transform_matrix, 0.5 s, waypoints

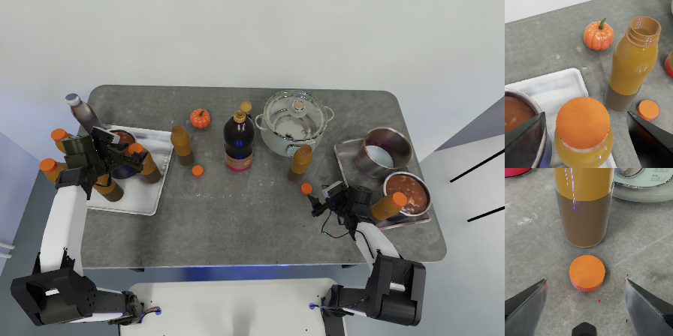R 358 -287 63, 67 41 -62, 52 -85 0, 62. L 443 302 210, 70 -35 -62, -44 -90 2, 66. Camera 6 0 949, 45 -6 -89, -3 -100 5
right matrix: 0.529 0.519 0.671 0.358 0.319 -0.855 0.409 -0.287 0.786 -0.003 -0.618 0.063; gripper: 0.062
left matrix: 0.565 -0.437 0.700 0.443 -0.261 -0.899 -0.350 0.302 0.783 0.015 -0.622 0.210; gripper: 0.066

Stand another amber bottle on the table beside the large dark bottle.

right matrix: 0.529 0.519 0.672 0.358 0.319 -0.855 0.409 -0.287 0.786 -0.002 -0.618 0.063
left matrix: 0.569 -0.423 0.705 0.451 -0.252 -0.906 -0.340 0.301 0.783 0.016 -0.622 0.203; gripper: 0.064
